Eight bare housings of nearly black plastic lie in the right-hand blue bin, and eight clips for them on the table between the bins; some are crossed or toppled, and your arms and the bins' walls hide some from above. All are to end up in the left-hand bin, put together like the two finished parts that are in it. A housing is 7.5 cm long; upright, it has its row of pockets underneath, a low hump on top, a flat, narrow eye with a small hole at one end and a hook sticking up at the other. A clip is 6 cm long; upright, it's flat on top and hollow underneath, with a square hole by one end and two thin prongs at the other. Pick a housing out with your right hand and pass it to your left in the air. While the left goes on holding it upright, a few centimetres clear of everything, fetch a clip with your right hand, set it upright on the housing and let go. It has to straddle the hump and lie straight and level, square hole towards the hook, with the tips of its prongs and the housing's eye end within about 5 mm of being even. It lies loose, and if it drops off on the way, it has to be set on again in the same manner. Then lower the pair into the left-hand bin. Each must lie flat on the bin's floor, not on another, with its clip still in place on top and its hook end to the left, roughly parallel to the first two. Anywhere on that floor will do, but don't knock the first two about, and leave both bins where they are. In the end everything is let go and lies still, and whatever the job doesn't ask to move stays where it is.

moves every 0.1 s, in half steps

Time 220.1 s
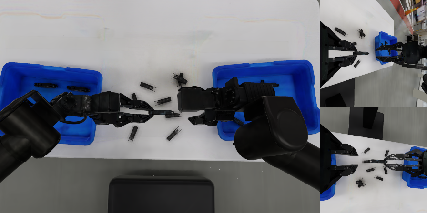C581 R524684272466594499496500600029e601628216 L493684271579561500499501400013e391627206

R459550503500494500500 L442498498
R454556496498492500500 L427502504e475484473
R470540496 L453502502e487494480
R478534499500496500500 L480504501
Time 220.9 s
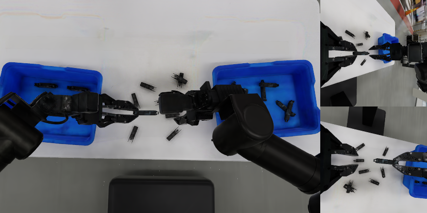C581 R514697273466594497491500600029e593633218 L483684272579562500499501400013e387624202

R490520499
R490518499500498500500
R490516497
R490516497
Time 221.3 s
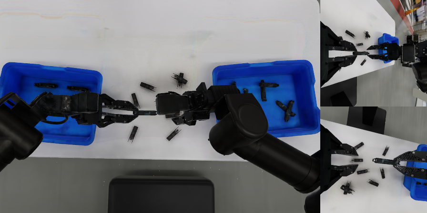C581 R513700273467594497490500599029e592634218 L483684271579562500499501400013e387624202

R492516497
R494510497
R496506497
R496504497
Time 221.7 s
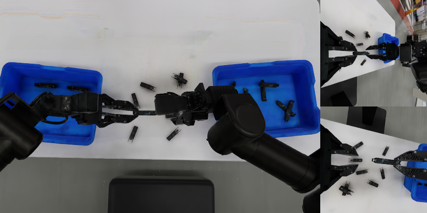C581 R512701273467594497490500599029e591635218 L483684271579562500499501400013e387624202

R496504497
R496504497
R498504498
hold
hold
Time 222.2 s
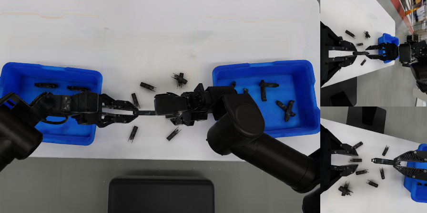C581 R512702273466594497489500599029e591635218 L482684271579562500499501400013e387624202

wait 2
R500506500
R500512500
R500512498
R500512498
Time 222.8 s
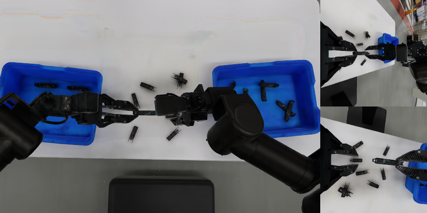C581 R512703272467594497490500599029e591635217 L482684271579562500499501400013e387624202

R500514500
R500512500
R498510500
R498512500
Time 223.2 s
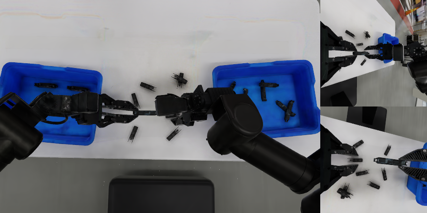C581 R512706273467594497490500599029e590636217 L483684271579562500499501400013e387624202

R498512500
R498510498
R498506500
R498506500
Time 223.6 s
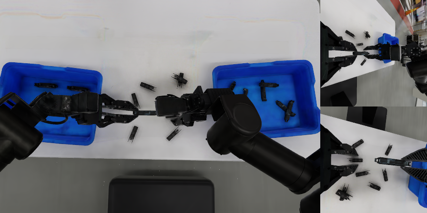C581 R512708273467594497490500599029e590636216 L483684271579562500499501400013e387624202

R498506500
R496506497
R496506497
R498506500
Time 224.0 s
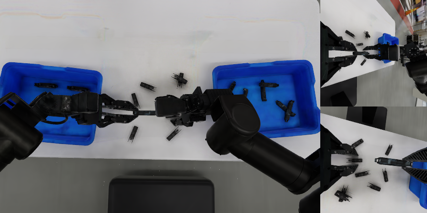C581 R512709272467594497490500599029e590637216 L483684271579562500499501400013e387624202

R500506500
R498506500
R498506500
R500500500
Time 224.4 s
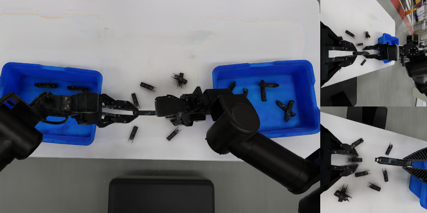C581 R512710273466594497489499599029e589637216 L483684271579562500499501400013e387624202

R500500500
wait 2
R500498498
R498496498
R498496498500498502471
R498496500500498502471
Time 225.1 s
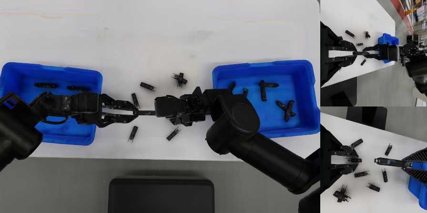C581 R511709272466594496489500599017e589637216 L483684271579562500499501400013e387624202

R502498500500500500479
R502498502500502500488
R502498502500500500488
R502498502500500500488
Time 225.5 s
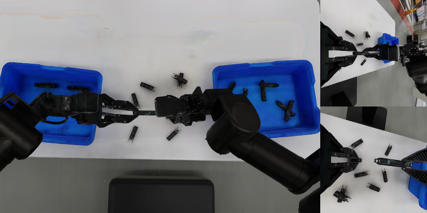C581 R511709272466594496489500599013e590637216 L483684271579562500499501400013e387624202

R501474504
R503448506
R502430518502504500490
R505426525502506498490
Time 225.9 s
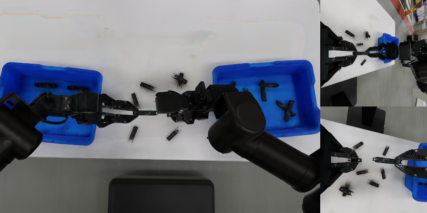C581 R512700273466594496491501600013e591634218 L483684271579562500499501400013e387624202

R506426527502506498490
R506426529504506501490
R508426529504506501490
R508426527502506498490
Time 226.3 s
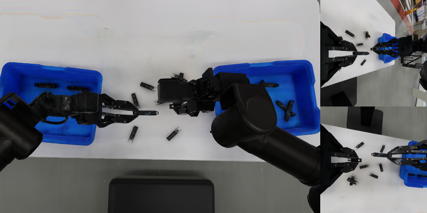C581 R514686278467594498496501600013e592629223 L483684271579562500499501400013e387624202

R503448521
R503448521502504500490 L526500516
R503440521500506500490 L550500533
R504424529504506501490 L565496539
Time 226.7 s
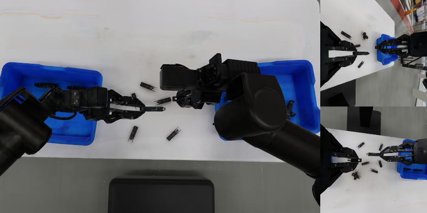C581 R516675282468595499500501600013e592624227 L489684275579562500500501400013e391627206

R501448520 L539498527
R499478510 L541498526
Re505484507 L544502530
Re505484507 L551498527
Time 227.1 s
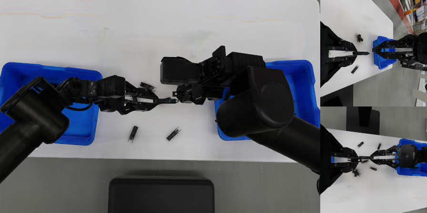C581 R516671283467594500500500600013e592621229 L498684281579561500500501400013e398631212

R504496503 L537500525
L526500518
R494510499 L511500508
R490518499
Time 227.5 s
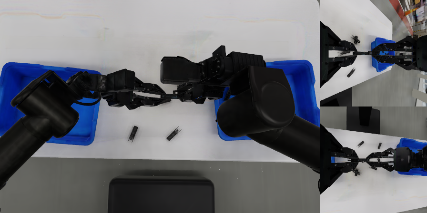C581 R515671284467594501500499600013e592620229 L503684284579561500500501400013e402632216

R490520497
R492518497
R494516499
R492516499
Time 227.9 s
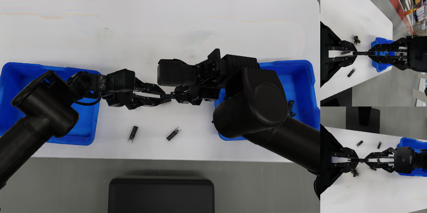C581 R514674284467594501500499600013e591622229 L502684284579562500500501400013e402632216

R492516499
R494514499
R498510500
R500504500
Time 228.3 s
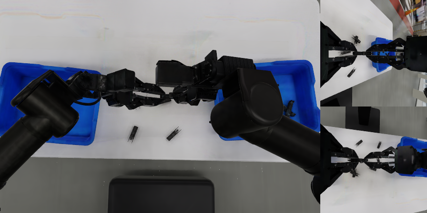C581 R513676284467594501500499600013e590623229 L502684284579562500500501400013e402632216

hold
hold
R492506499
R488508498500502500490
R490506497
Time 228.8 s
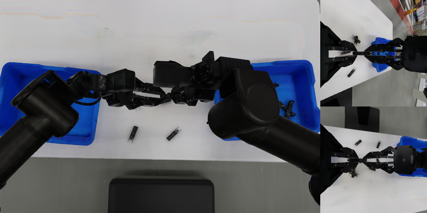C581 R512677284467594501501499600013e589623229 L502684284579562500500501400013e402632216

R492506499
R492508499
R494510499
R496510499
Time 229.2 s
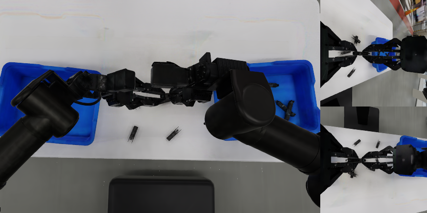C581 R511678284467594501501499600013e588624229 L502684284579562500500501400013e402632216

R498510500
R498508500
R500506500
R498506500
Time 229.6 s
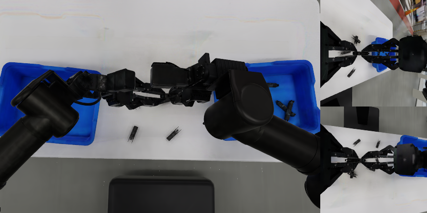C581 R510679284467594501501499600013e588625229 L502684284579562500500501400013e402632216

R500504500
hold
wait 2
R500502500500500500522
R500500500500500500522
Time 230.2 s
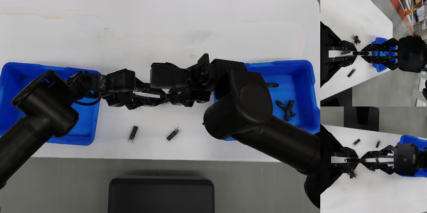C581 R510680284467594501501499600015e588625229 L502684284579562500500501400013e402632216

R500500500500500500519
R500500500500500500508
hold
hold
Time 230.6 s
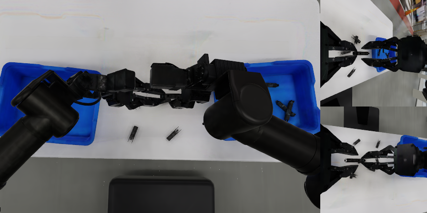C581 R510680283467594501501499600034e588624229 L502684284579562500500501400013e402632216

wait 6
R504488501
R508478499
R512462500
R514454500
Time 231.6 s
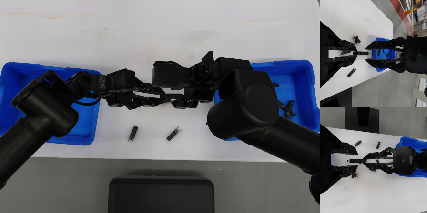C581 R512675283467595500501500600034e590623229 L502684284579562500500501400013e402632215

R526474499502506500490 L471498494
R537502493500510500490 L443494488500500502490
R542520485498512500492 L423496486497500506490
R530514488500510500500 L451496485
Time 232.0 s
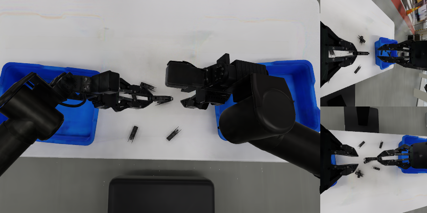C581 R519675282468595503508500600025e595622226 L492683282578563499499500400013e396628212

R528514488500510500500 L449496487
R534516488500510500500 L440496482500502502490
R542520485498512500500 L423496484499502506490
R530512490498508500500 L451496487
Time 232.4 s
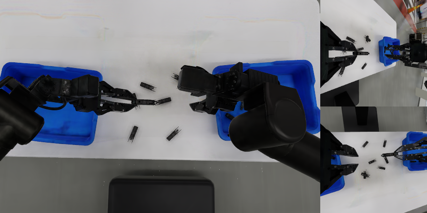C581 R526678280469595505514500599025e599624222 L481682279576565498497500400013e390624208

R530512490500508500500 L449496487500500502490
R536516489500512498500 L440496482500502502490
R543522483498514498500 L423496484499502506490
R528514488500508500500 L449498489
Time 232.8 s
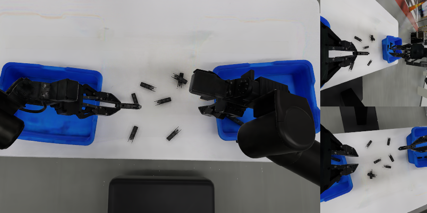C581 R533681278470595507522499598025e603625217 L469680276575566497496500400013e384619203

R530512488500508500500 L447498489
R536516487498512500500 L438496482500502502490
R542520485498514500500 L421498484499500506490
R528514490500508500500 L449498489
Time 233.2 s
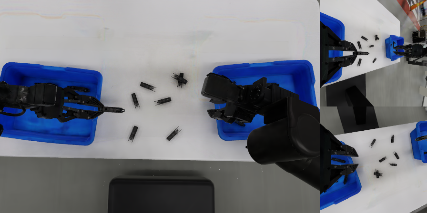C581 R540684276471595509529500596025e606627211 L457679273573568497495500400013e380613199

R528514488498508500500 L449498489499500504490
R534516486498510500500 L438496484
R544520486498514498500 L421496484499500504490
R530514488500510500500e506514471 L445500487
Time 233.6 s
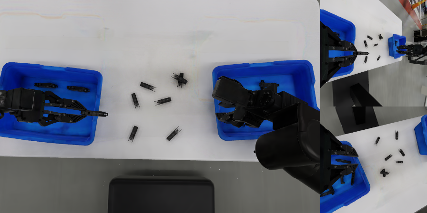C581 R547687274473596511536500593025e609628206 L445678271572569496494500400013e376608195

R530516488500508500500e506516467 L447504489499502504490
R536524485498512500500 L438506484
R543526483498514500500 L425508486499500506490
R540526485498512500500 L441532486499502508490
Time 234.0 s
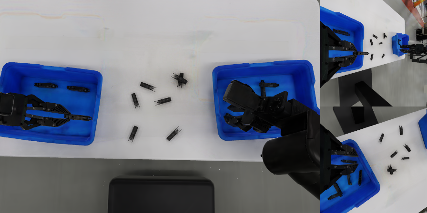C581 R554691272474596512542500591025e610630200 L435679268571571495492500400013e375605193

R538528485498512500500 L455556490501502506490
R538528487498510500500 L465566487499502506490
R526520489498506500500 L475544491e510530499
R519516492500506500500 L486534496e510530499
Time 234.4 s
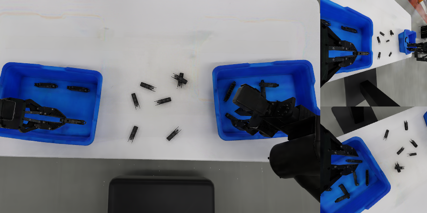C581 R561696269476596513548500588025e612631194 L427689267567574494490501400013e377610193

R513518494 L488536498
R511518493498504500500 L489540494498500502490
R511514495 L491532495
R506512497500504500500 L494524497
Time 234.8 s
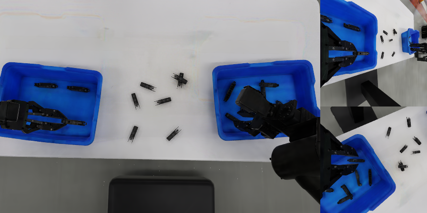C581 R563698269476596514550500586025e612632192 L426695266567574493490500400013e379615194

R504510497 L492520499
R505508495 L494518497500502502490
R504508497 L494516497
R506508497500502500500e493512491 L494514499
